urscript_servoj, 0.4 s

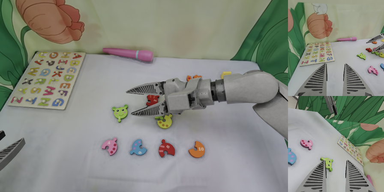R joints -35 -34 -43 -66 3 37 58, 539 49 85, 9 90 -43, 75 23 62, 62. L joints 121 9 -46 -153 -25 44 -36, 382 344 147, 85 -22 -48, -26 -97 -1, 53. Camera 268 -11 562, 52 5 -85, 5 -100 -3
servoj([-0.6074, -0.5861, -0.7424, -1.1573, 0.0472, 0.6517, 1.0146]) # right
rq_move(123) # right
servoj([2.1093, 0.1622, -0.8079, -2.6653, -0.4325, 0.7725, -0.6271]) # left
rq_move(142) # left

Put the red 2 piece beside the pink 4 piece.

rq_move(120) # right
servoj([2.1086, 0.1584, -0.8081, -2.6642, -0.4334, 0.7656, -0.6272]) # left
rq_move(139) # left
